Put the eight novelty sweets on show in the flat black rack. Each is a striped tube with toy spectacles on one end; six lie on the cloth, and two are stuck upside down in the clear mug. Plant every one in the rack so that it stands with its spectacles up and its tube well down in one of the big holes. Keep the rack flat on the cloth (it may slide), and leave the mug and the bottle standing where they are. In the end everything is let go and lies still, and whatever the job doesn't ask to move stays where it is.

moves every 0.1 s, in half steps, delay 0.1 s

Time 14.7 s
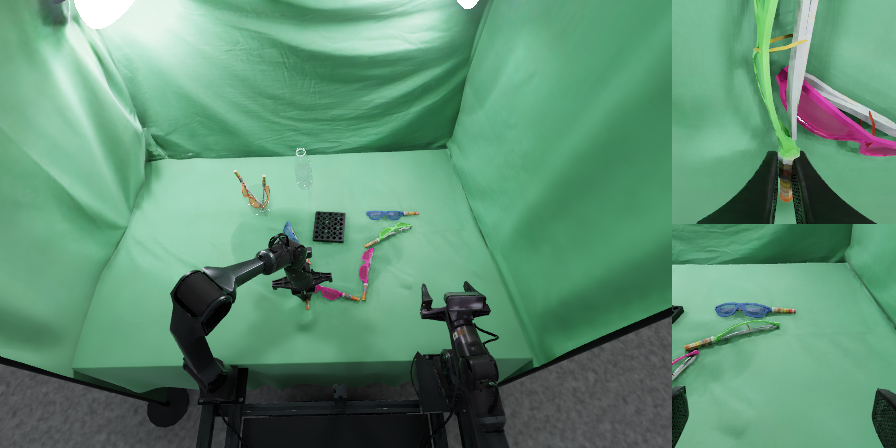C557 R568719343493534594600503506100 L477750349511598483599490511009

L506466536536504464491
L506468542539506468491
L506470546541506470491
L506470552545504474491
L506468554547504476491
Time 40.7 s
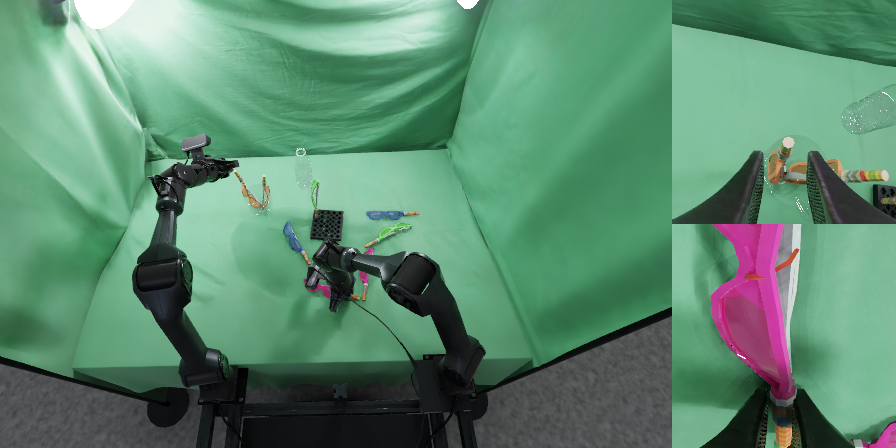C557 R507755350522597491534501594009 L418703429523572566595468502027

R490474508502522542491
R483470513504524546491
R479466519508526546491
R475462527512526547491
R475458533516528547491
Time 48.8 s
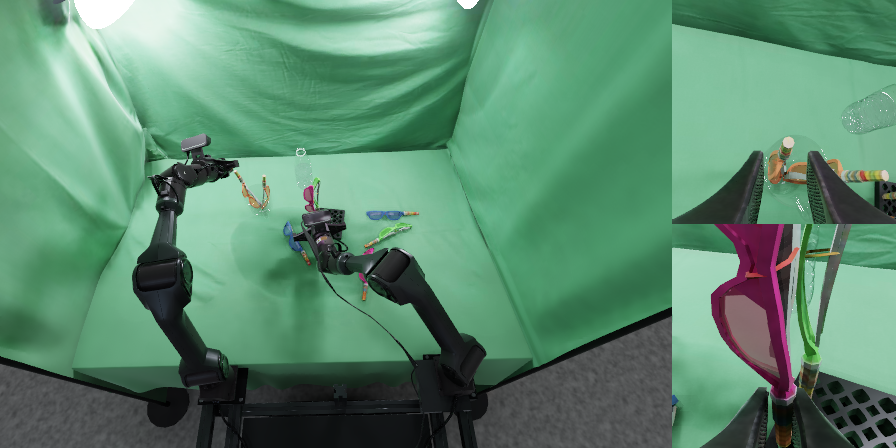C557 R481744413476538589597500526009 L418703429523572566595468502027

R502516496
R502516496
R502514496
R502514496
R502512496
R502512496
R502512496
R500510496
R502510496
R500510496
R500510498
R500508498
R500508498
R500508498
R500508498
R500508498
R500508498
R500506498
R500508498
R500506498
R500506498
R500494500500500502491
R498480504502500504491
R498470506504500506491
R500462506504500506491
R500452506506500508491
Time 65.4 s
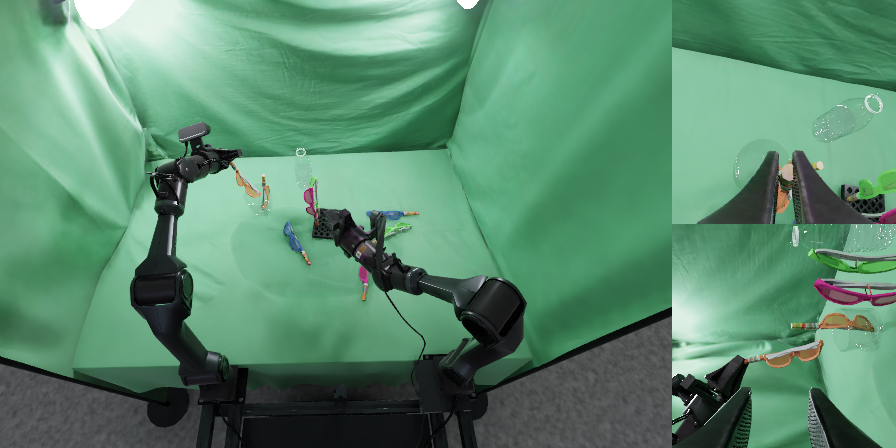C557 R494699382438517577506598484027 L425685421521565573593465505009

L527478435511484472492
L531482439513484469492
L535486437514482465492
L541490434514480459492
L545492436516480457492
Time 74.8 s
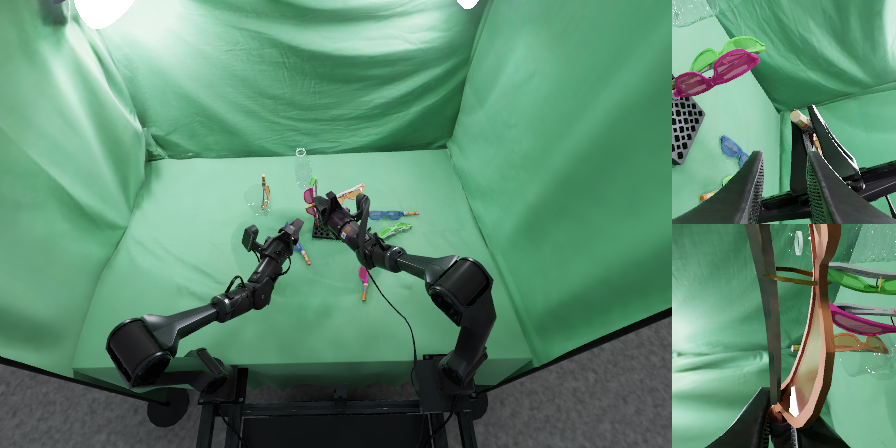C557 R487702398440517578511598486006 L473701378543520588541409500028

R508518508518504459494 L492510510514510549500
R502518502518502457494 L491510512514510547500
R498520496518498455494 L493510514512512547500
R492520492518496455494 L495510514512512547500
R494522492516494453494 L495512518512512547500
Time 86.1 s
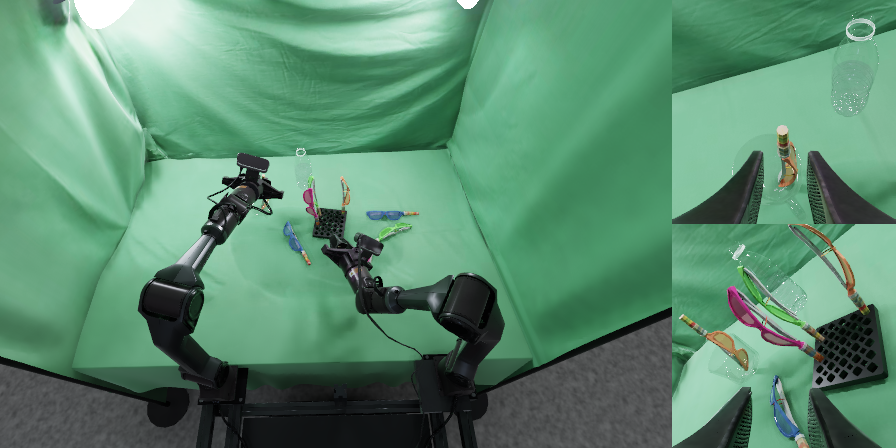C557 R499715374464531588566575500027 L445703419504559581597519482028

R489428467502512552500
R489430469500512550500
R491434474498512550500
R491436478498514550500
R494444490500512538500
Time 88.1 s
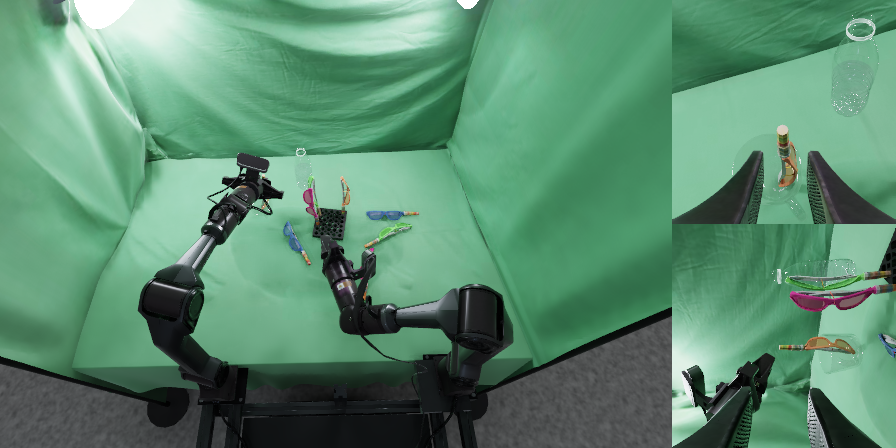C557 R492700365467518593501598481027 L445703419504559581597519482028

R502486506
R500494502
R500496502
hold
hold
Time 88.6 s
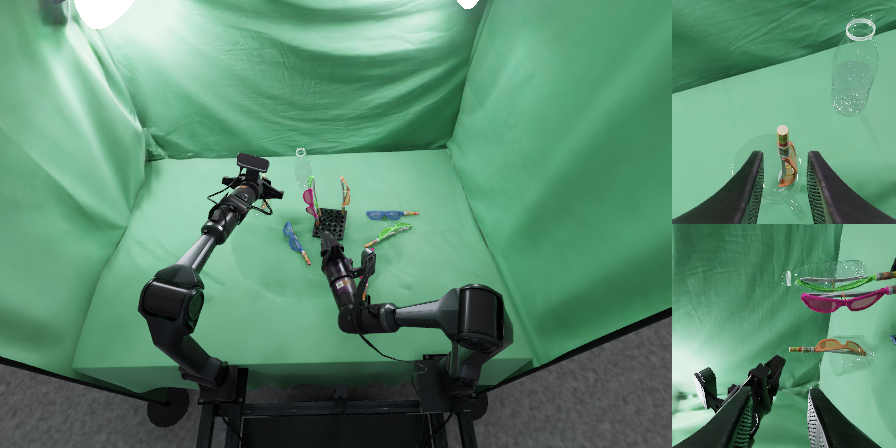C557 R492699365468517593500598483027 L445703419504559581597519482028

hold
L497510516490496498500
L495522530480494495500
L496534538480494495500
L499546532482498497500
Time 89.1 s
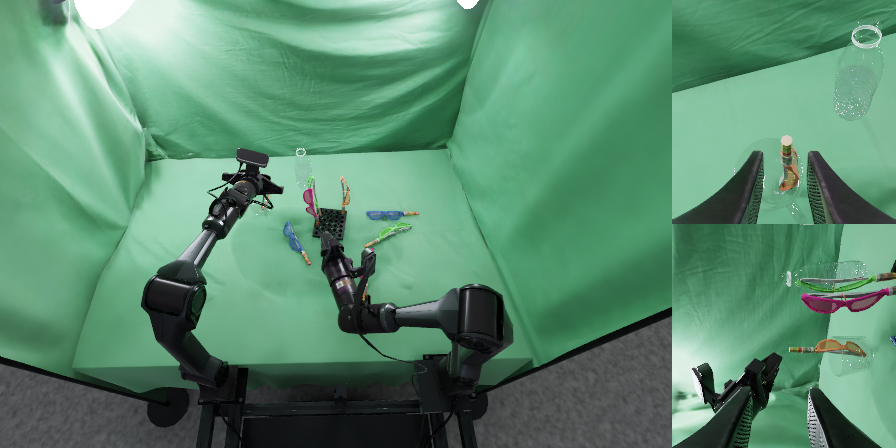C557 R492699366468517593501598483027 L444703423503563578597517483028

L499544526486498497500
L499536524490498500500
L501528520492498498500
L501524516494500498500
L499524514
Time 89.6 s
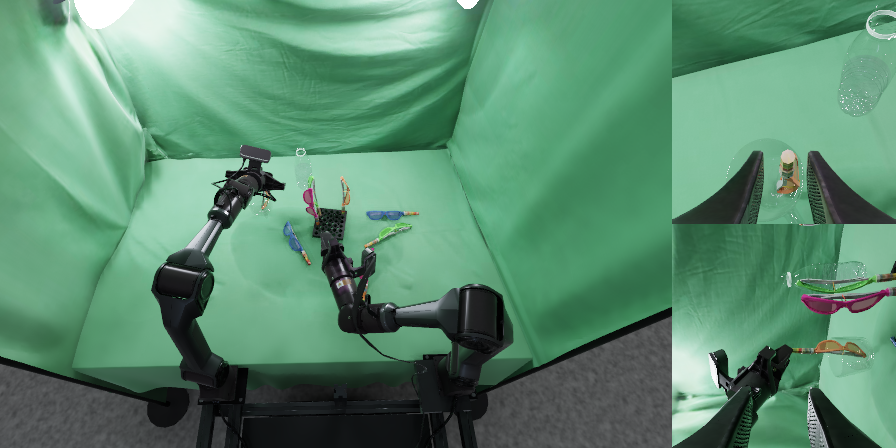C557 R492699366468517593501599483027 L444709427502567574597515483028

L499524514
L499522514496500500500
L501518512
L502514508
L500512504
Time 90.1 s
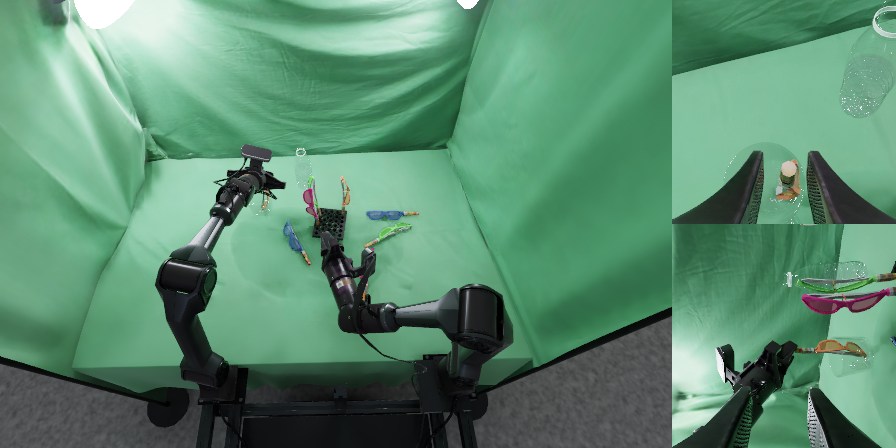C557 R492699366468516593501599483027 L444711429502568573597515483028

L500512502
L500512502
L500510502
L500506502
hold
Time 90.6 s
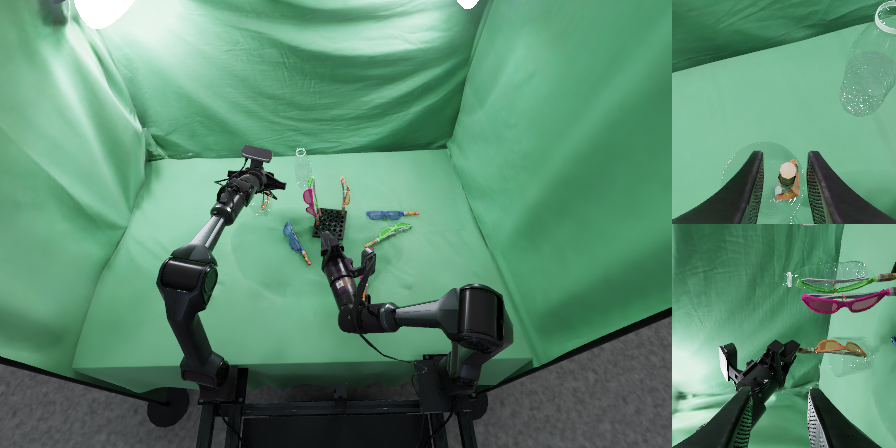C557 R492699366468516593501599483027 L444713430502569572597515483028

hold
hold
hold
L500500500500498500472
L500500500500498500472
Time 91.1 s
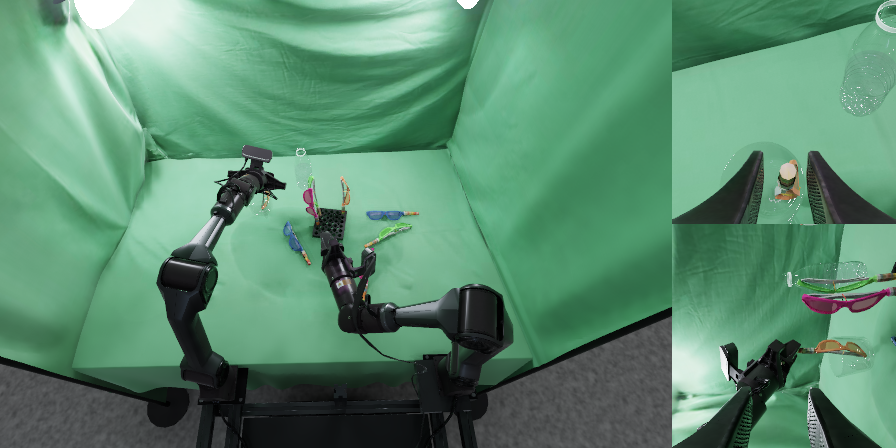C557 R492699366468516593501599483027 L444713430502569572597515483014

L500500500500498500486
L500500500500500500492
L500500500500500500492
L500500498500500500492
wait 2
L500480500
L498460498
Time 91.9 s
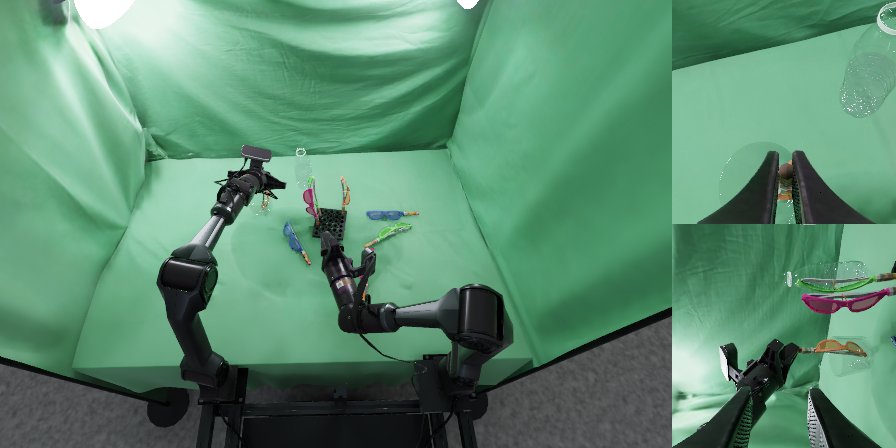C557 R492699366468516593501599483027 L444712430502569572598514484009

L498432498
L500412496
L502396494
L502390492
L507408468502502494492
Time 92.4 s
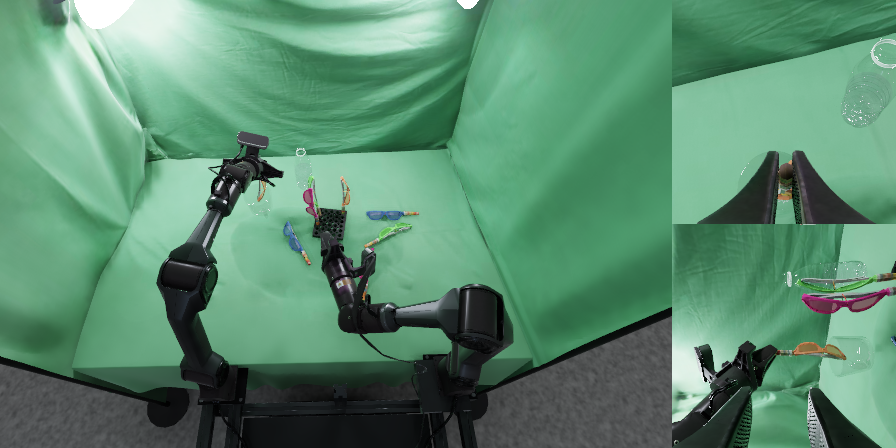C557 R492699366468516593501599483027 L443697431501569572598515485009

L512432447504502492492
L521462425505498480492
L532480415507496468492
L531488431507494468492
L535490437510492462492
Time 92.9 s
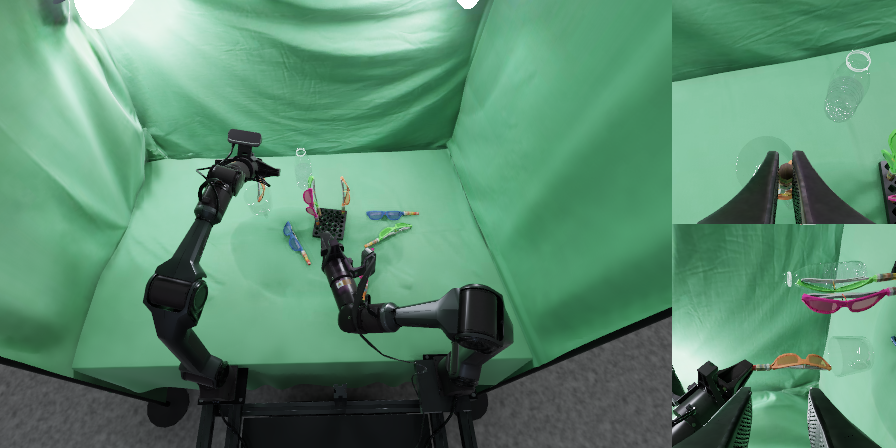C557 R492699366468516593501599483027 L445689418506567574599504488009

L537492436510492456492
L539496434510490450492
L541496436512490448492
L541496442510490446492
L540498446510492446492
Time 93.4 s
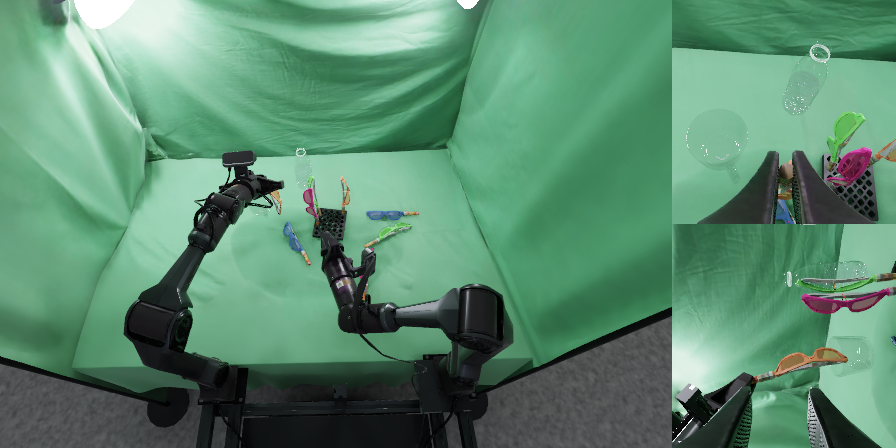C557 R492699366468516593501599483027 L451690405518560578597476496009

L540498450508492446492
L542500452508494446492
L542500456506494446492
L540500458504494446492
L540500462502496446492
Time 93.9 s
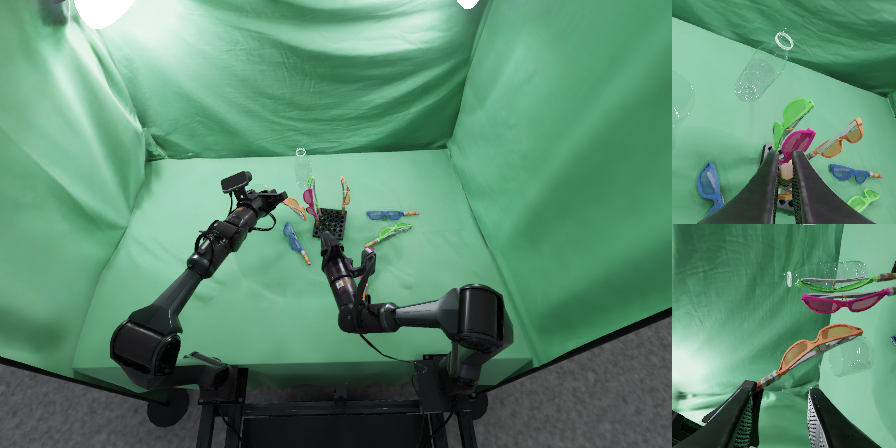C557 R492699366468516593501599483027 L458692396532549581583445500009

L540500462502496446492
L540500464500498448492
L540502466500498446492
L537502468498498446492
L537502470496500446492
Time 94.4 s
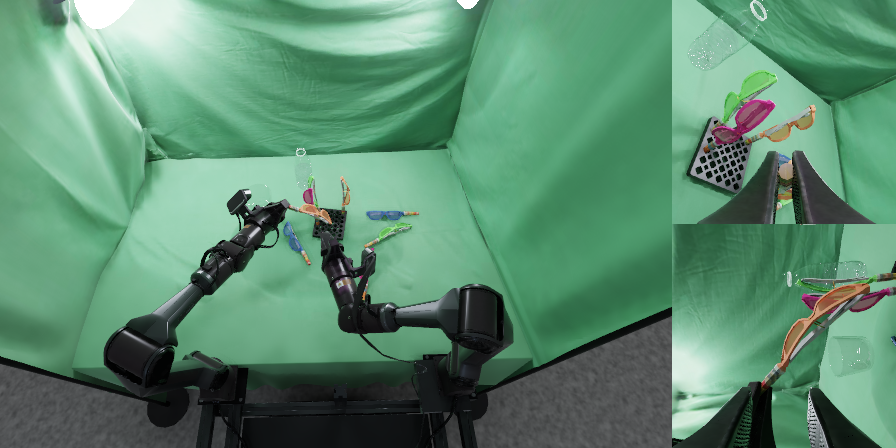C557 R492699366468516593501599483027 L466695390544537582560420504009

L539502472494500448492
L541504472494502450492
L541506474494504452492
L537512478490502452492
L527512485492502466492
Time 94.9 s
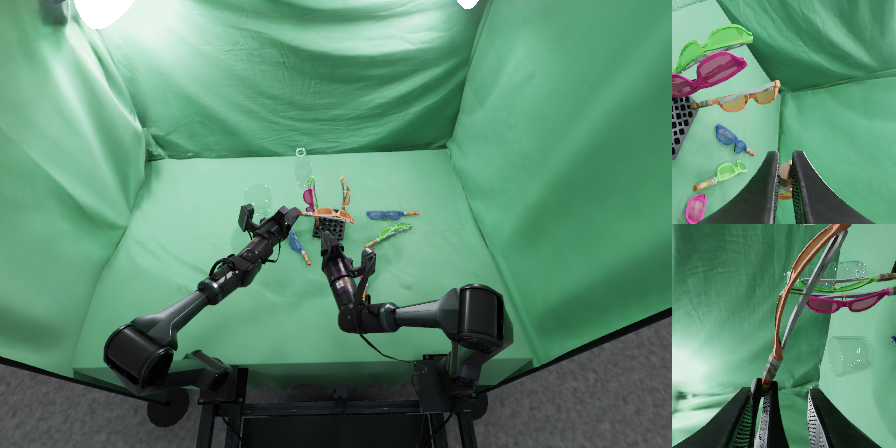C557 R492699366468516593501599483027 L474696385555524580528404509009

L525512485493502472492
L521512487493502474492
L521514487493502474492
L516512491493502478492
L515512489495502480492
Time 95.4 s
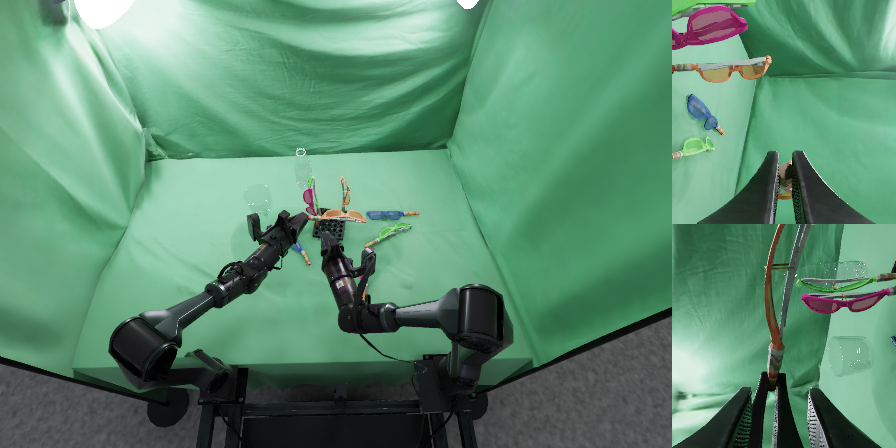C557 R492699366468516593501599483027 L478699382560518578511402514009

L513512489495500482492
L515512487495502484492
L513512489495502484492
L508510490495500488492
L504508492498500492492
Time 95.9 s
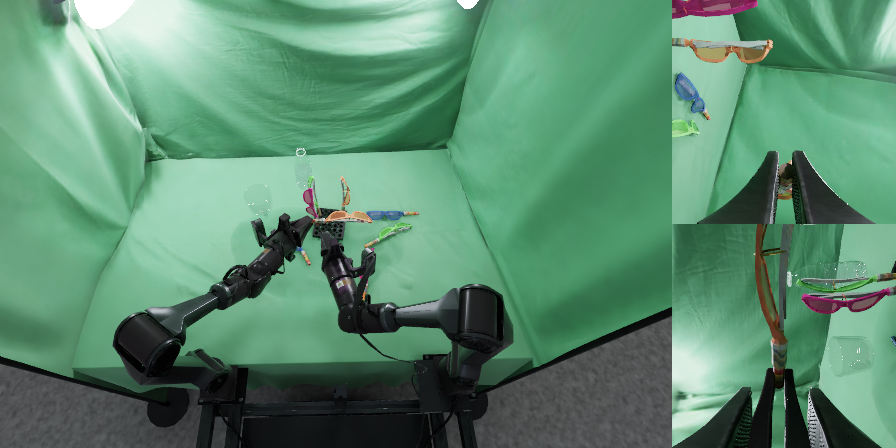C557 R492699366468516593501599483027 L481700381562514577500402518009

L500506496
L498504498
L500504498
L500506498
L498504498
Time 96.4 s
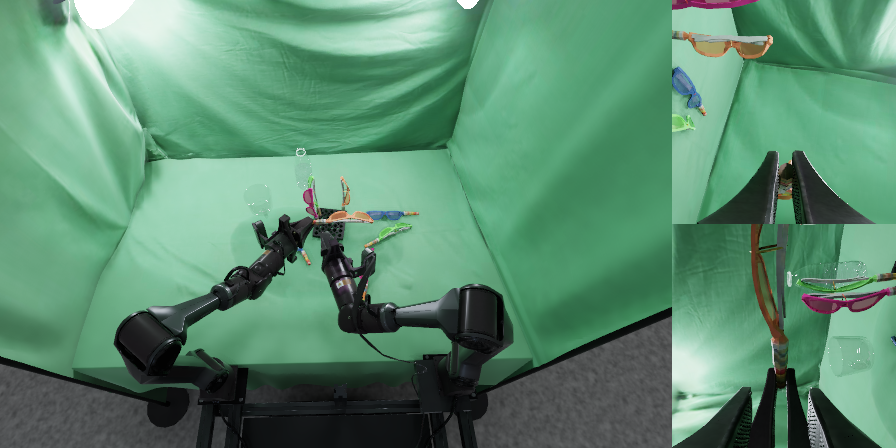C557 R492699366468516593501599483027 L481700380563513577498402518009

hold
hold
hold
hold
R495500514500494500500
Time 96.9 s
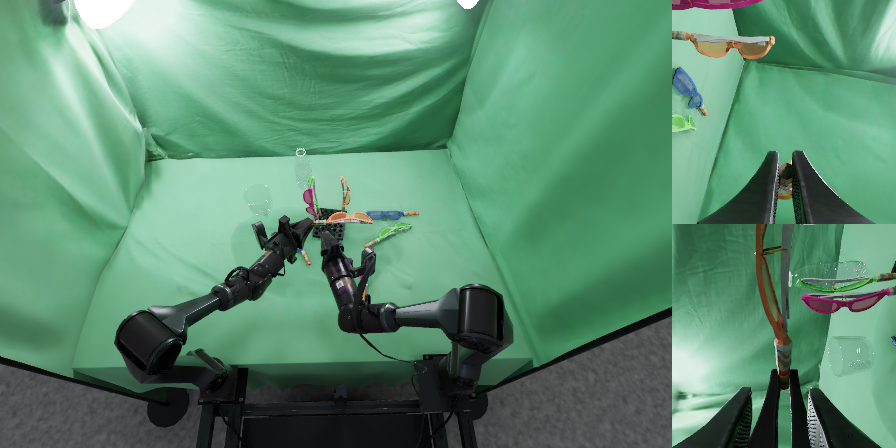C557 R492699366468516593501599483027 L481701380562513577499402518009

R493502530500490500500
R488504546500492500500
R486508547
R486510539
R486512533
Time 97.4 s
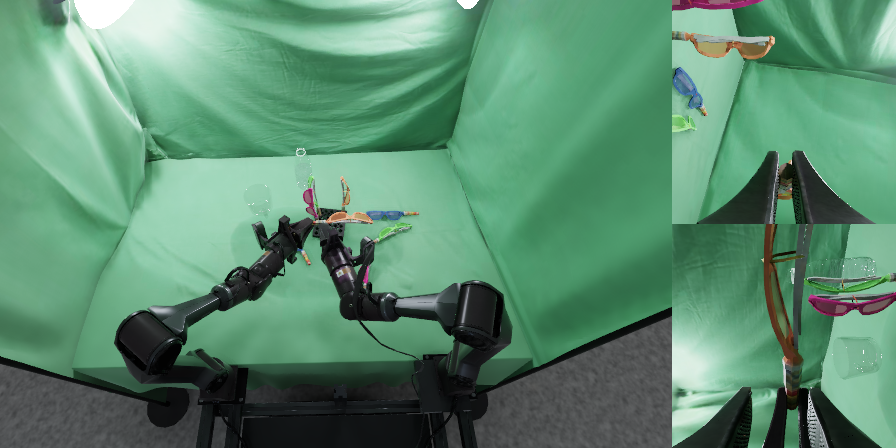C557 R491698373464516592501599483027 L481701380562513577499402518009

R487512529498502500500
R489512526498504502500
R491512522
R493512520498504500500
R493512516
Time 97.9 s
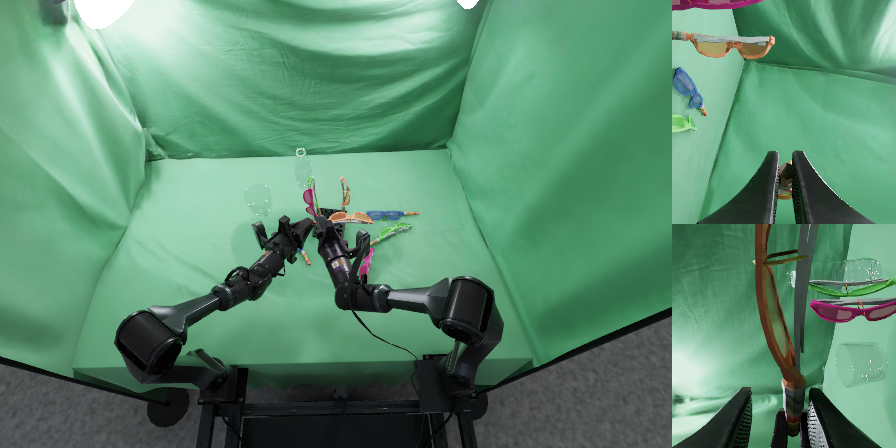C557 R489699379466516593500599483027 L481701380562513577499402518009

R493512516500504500500
R493512516
R495510516
R497508512
R498506506
